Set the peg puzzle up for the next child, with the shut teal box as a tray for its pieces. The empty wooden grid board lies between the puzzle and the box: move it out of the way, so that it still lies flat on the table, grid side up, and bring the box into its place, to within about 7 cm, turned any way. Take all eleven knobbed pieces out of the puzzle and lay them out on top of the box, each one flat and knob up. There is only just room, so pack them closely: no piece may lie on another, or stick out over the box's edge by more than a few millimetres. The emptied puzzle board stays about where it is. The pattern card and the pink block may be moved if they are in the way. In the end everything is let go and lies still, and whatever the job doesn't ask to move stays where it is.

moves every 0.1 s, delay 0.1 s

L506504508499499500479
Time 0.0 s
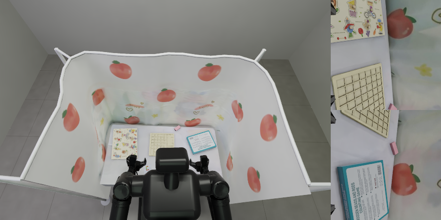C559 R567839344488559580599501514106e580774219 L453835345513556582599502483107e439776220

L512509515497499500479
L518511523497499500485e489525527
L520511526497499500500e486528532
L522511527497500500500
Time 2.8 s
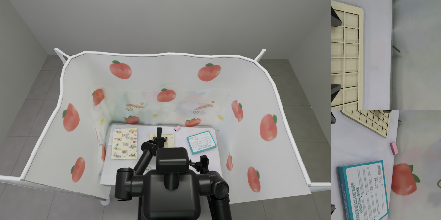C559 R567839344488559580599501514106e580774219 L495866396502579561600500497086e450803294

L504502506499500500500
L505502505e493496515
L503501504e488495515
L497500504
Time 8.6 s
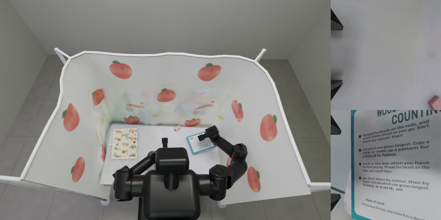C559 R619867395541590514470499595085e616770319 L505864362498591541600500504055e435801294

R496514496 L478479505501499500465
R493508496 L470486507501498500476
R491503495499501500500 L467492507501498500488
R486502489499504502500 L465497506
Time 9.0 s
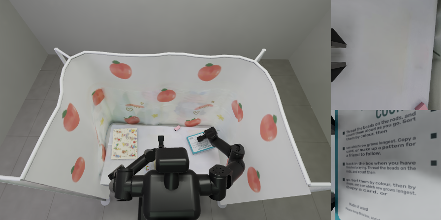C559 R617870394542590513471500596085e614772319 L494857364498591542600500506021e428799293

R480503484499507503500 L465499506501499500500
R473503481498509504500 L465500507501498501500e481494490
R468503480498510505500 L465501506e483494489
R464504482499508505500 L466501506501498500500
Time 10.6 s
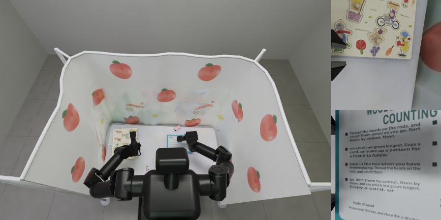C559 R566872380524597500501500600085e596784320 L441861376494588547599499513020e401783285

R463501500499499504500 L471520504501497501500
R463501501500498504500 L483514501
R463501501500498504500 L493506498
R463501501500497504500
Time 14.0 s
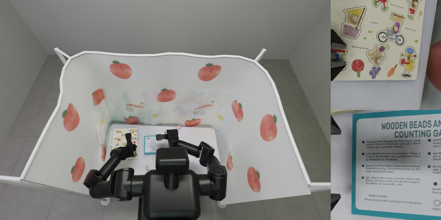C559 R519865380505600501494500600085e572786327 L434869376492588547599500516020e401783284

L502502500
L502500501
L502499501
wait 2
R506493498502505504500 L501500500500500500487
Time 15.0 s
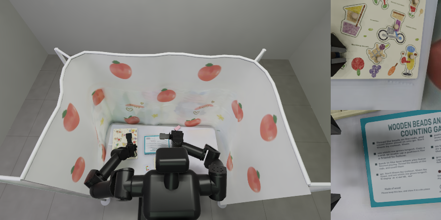C559 R526858379495599509512492599085e582789320 L434870377492588548599500516010e401784284

R515485490507514510500 L499497501
R517488488506514510500 L500489501500502500500
R518489487506515509500 L501482502500504500500
R517490485506515509500e507517452 L506476501501505500500
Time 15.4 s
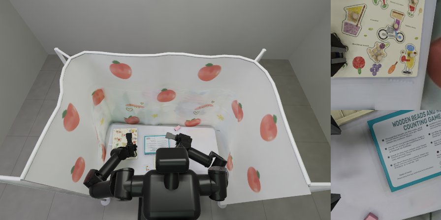C559 R533852375485596522534484593085e590794307 L435867376494588547599500513010e400782285

R516491484507514510500e502518446 L513473501501507500500
R516495480505514510500 L522478499500508500500
R518495480505515510500 L527481499501508500500
R518496480506515510500e487510436 L533489498501508499500
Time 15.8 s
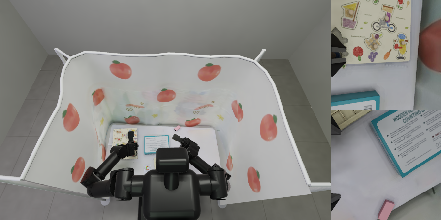C559 R540847370479591536554480582085e590799286 L443857376498588548600501502010e398781286

R518497478506515510500e482506432 L535495497500507499500
R518499476505516510500 L536498497500507500500
R519498477505516509500 L537498498500508500500
R520498478506515509500 L538498498500508499500
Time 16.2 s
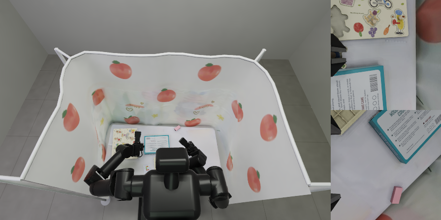C559 R546845363476583550572481566085e584799261 L456857374503588547600501492010e402784288

R520497478506515509500 L537498498501508499500e518514506
R522498477505516509500e486480448 L536499497500508499500e519514506
R522498478505516509500e489477453 L537499497500507499500
R524497478506515508500 L536498499500507500500
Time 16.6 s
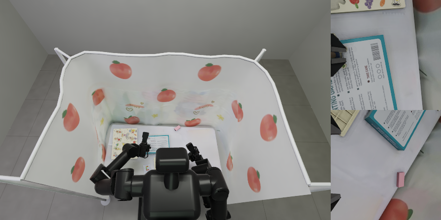C559 R553842356476574563587487548085e576793241 L471856373509588547598501481010e409789291

R523497478506515509500 L537499497500507499500
R523499477505516508500e486472463 L536499498500507499500
R524498478505516508500e494471468 L536500496500507500500
R522498477505514508500 L536499498500507500500
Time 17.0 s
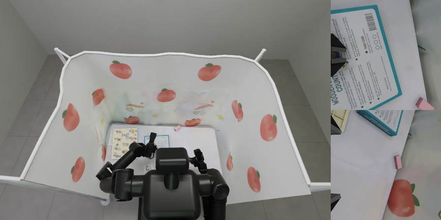C559 R561840349481564575596496528085e571783226 L485856371513588546596501471010e416792296

R523499477505515508500 L536500497500507499500
R515502484502509504500e511482485 L532501498501506500500
R507504492e519492495 L528502497500506500500
R502501499 L523501498500505500500
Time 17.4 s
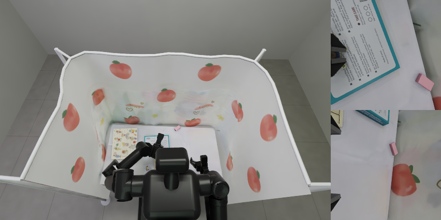C559 R567839344487559580599501515085e572775219 L498857370518588545593500462010e423795299

L512500500e511504501
Re521497501 L510501499500502500500e509504500
Re527496501 L511502498499502499500
R499501498 L511502499499503499500
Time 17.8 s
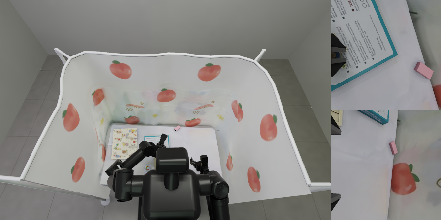C559 R567839344487559580599501515085e578775219 L503857369520588544591500459010e427796301

L509501500
Re526496504 L508501500500502500500
Re534495505 L507502499
L506501499500502500500
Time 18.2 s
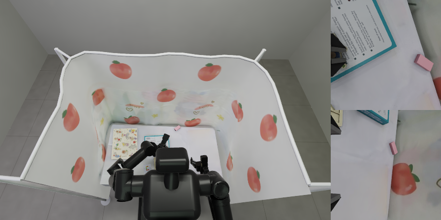C559 R567839344487559580599501515085e583774220 L506858369521588543590500456010e429796302

L507501499
Re523496505 L505501500
Re523496505 L503501500
hold
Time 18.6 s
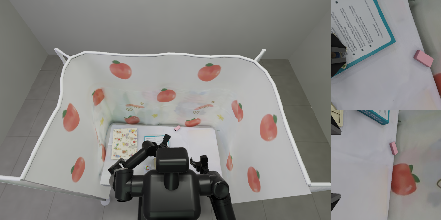C559 R567839344487559580599501516085e588773221 L508858369522588543589500455010e430797302

hold
hold
hold
hold
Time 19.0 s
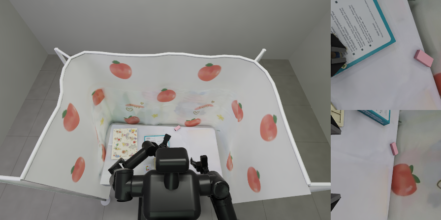C559 R567839343487559580599501515085e590773221 L508858369522588543589500455010e430797303

hold
hold
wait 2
L500503500
L500505500
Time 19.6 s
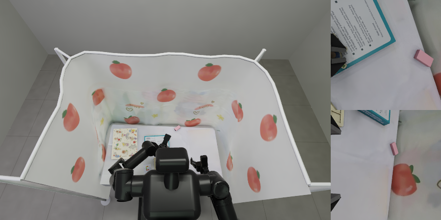C559 R567839343487559580599501515085e591773221 L508859369522588543589500455010e430797303

L500507499500501501500
L500507499
L501506499
L500505499
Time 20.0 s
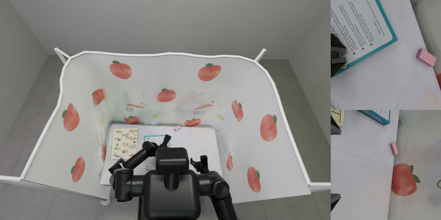C559 R567839343487559580599501515085e591773221 L508861369521588543589501454010e430797303

L500503499
hold
hold
hold
L499500500500500500511
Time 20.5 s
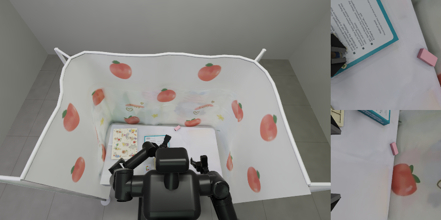C559 R567839343487559580599501515085e591773221 L508862369522588543589501454010e430797303

L499500500500500500511
L499494500500499500508
L499488500
L492488499500498499500
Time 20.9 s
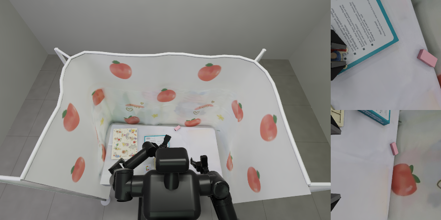C559 R567839343487559580599501515085e591773221 L508860369521588543589501455020e429797302

L484490498500496499500
L472494496500495500500
L467496496500495500500
L463499495500495501500
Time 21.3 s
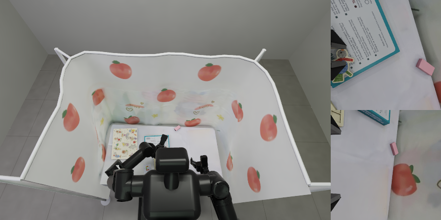C559 R567839343487559580599501515085e591773221 L499857368519588544592500460020e423795298

L464500495500496501500
L464500495500496500500
L464500495500495500500
L464501494500495500500e480492480
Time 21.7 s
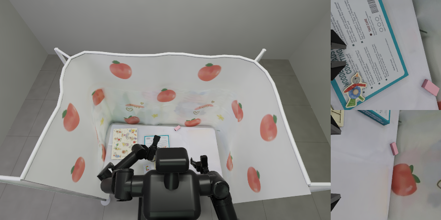C559 R567839343487559580599501515085e591773221 L485857366516587546594500466020e414792292

L465500494500496500500e481491480
L464500493499495501500
L464500494499495501500
L464501495500495500500
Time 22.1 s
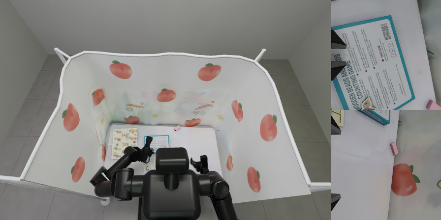C559 R567839343487559580599501515085e591773221 L471857364513588546596500472020e405787285

L464501494500496500500
L463502493500496501500
L464503494500495501500
L465507493500495501500
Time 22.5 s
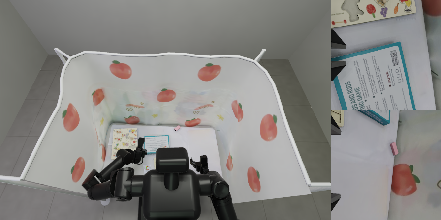C559 R567839343487559580599501515085e591773221 L457857362510587547598500479020e398781280

L465509493499495500500
L467511493499496501500
L472510495500496501500e495493489
L479509496499497500500e498496490
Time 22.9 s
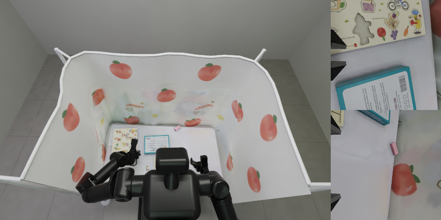C559 R567839343487559580599501515085e591773221 L445861360507587548599500485020e393776275

L488505497
L490504499500498501500
L490505499
L490505498
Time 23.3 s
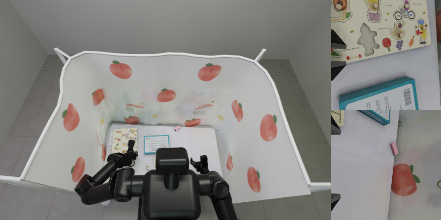C559 R567839343487559580599501515085e591773221 L440863359506588548599500487020e393775273

L491504499500499500500
L492503500
L492503499500499500500
L492503500
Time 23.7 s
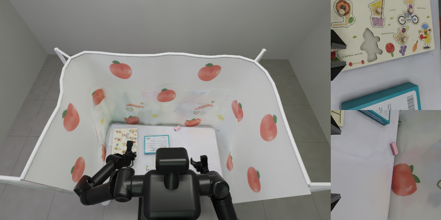C559 R567839343487559580599501515085e591773221 L438865358506588548599500488020e392774272

L493503499500498500500
L495502500
L497501500
hold
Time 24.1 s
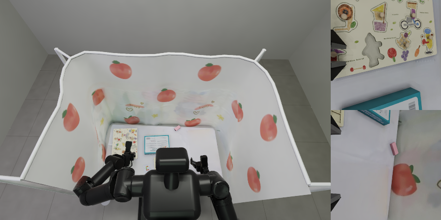C559 R567839343487559580599501515085e591773221 L436866358505588548599500490020e392774272

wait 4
L500503500
L500506500
L501507500
L501507500
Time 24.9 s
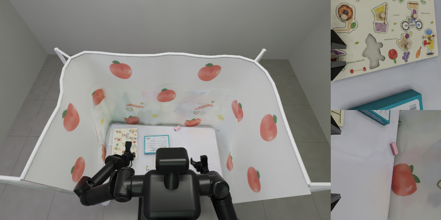C559 R567839343487559580599501515085e591773221 L435868358505588548599500490020e393774272

L501506500
L501506500
L501504501
L501501501
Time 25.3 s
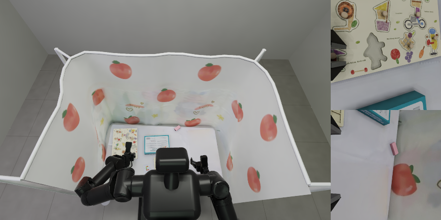C559 R567839343487559580599501515085e591773221 L435870358505588548599500490020e393775272

hold
hold
L502500501500501501487
L502500501500501501487
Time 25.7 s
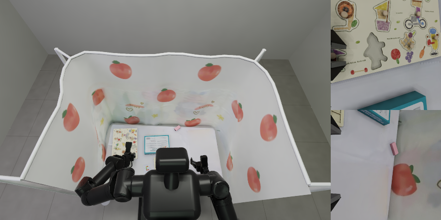C559 R567839343487559580599501515085e591773221 L435870358505588548599500490015e394776272

L502500501500500500493
L501499500
L500498500
L500497501
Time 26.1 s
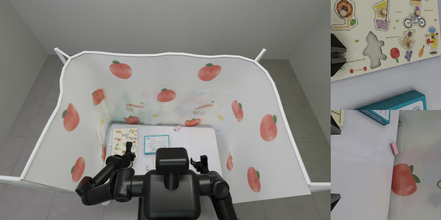C559 R567839343487559580599501515085e591773221 L436870358505588548599500490010e394776272

L500490501
L501483501
L507476503500502500500
L513474504500503500500
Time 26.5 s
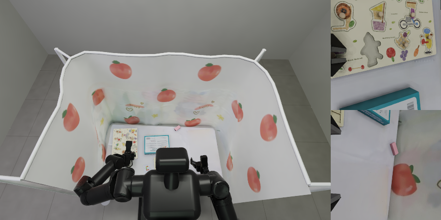C559 R567839343487559580599501515085e591773221 L437864359506588547599499489010e393775273

L521477509501503501500
L527481511
L534488512501502499500
L536493513501503499500
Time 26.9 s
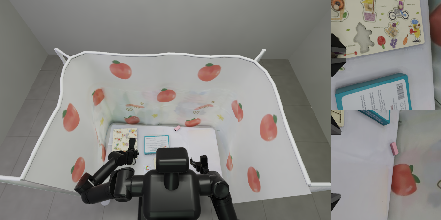C559 R567839343487559580599501515085e591773221 L447857362506588547599500487010e395777276

L536497513
L536498513500502499500
L536499513
L535498513501502500500e528522514
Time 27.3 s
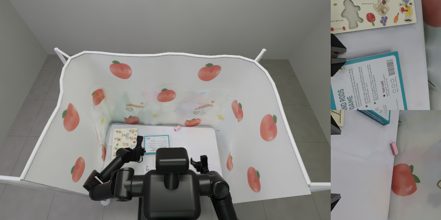C559 R567839343487559580599501515085e591773221 L461856366508588547599500484010e404786282

L536499512501503500500
L537499512
L536499513500502500500
L536498513
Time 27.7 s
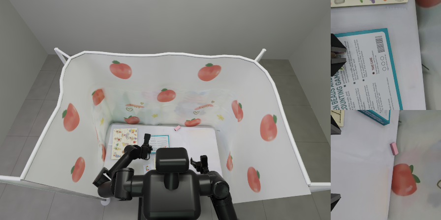C559 R567839343487559580599501515085e591773221 L475856371509588547598500481010e414793288

L535498513500502500500
L535499512500503499500
L535499512
L535499512501502500500
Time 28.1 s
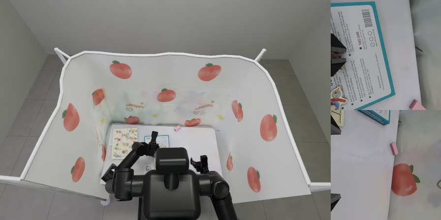C559 R567839343487559580599501515085e591773221 L488856375510588546598499479010e424797294

L522499507
L519500506
L519502507500501501500
L523500506
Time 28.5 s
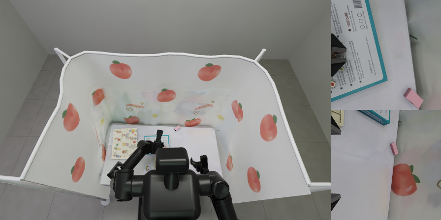C559 R567839343487559580599501515085e591773221 L497857378511588547598499478010e431798299

L512500505
L510501504500502501500
L510501504
L512500504
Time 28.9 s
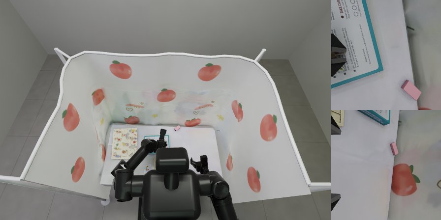C559 R567839343487559580599501515085e591773221 L502857380512588546597500477010e436799301

L509501503
L507501502
L507501503
L507501503e499496509
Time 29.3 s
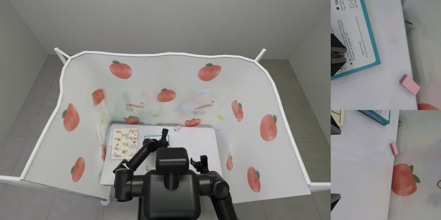C559 R567839343487559580599501515085e591773221 L505858381511588546597500476010e438798303

L507500503500501500500e497496510
L502500503
L501500502
hold
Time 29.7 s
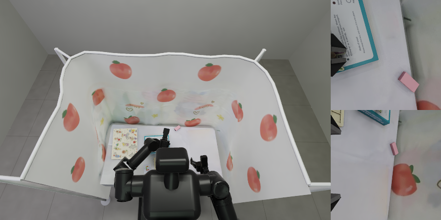C559 R567839343487559580599501515085e591773221 L507858381512588546597500476010e438798306

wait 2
L501502501
L501505501
L500507500
L500507499
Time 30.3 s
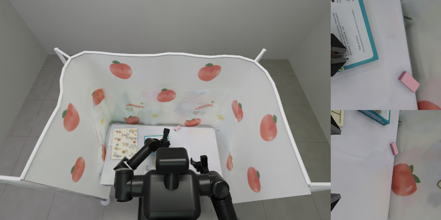C559 R567839343487559580599501515085e591773221 L507860381512588546597500475010e438798306

L500507499
L500507499e495497504
L500504499e495497504
L497501501
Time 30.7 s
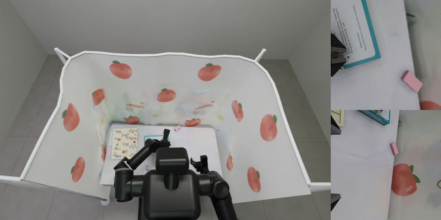C559 R567839343487559580599501515085e591773221 L508862381512588546597499475010e438797306

L498500501
hold
L498500501501500500511
L497500501501500500511
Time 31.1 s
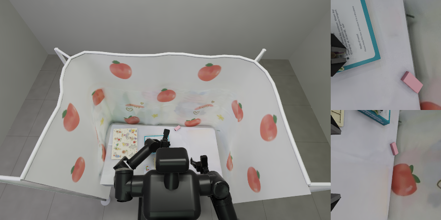C559 R567839343487559580599501515085e591773221 L507862382512588547597500475012e437797307

L498495500500500500508
L500489499500499500500
L493488503500497500500
L488490506500497499500
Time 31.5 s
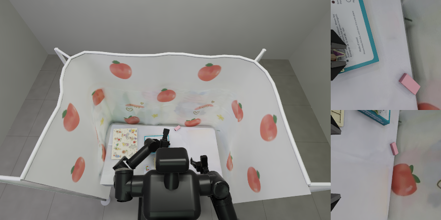C559 R567839343487559580599501515085e591773221 L506858382511588547597500477020e436797307

L477494510500496500500e485495502
L470497512500495500500
L467497516501495501500
L468498515501496500500
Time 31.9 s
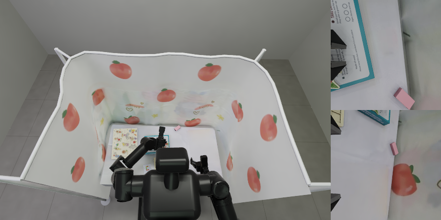C559 R567839343487559580599501515085e591773221 L496857386508588547599500483020e431795307

L468498515500496500500
L466499515500495500500
L467499515501495500500
L467500514500495501500
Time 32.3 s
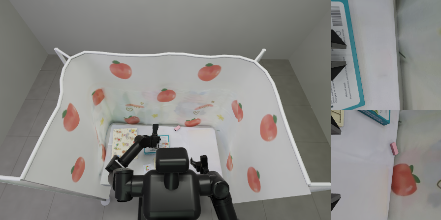C559 R567839343487559580599501515085e591773221 L483857392506588548599500489020e425793307

L468500514500495500500
L467499515501495500500
L466499515500495500500
L467499515500495500500
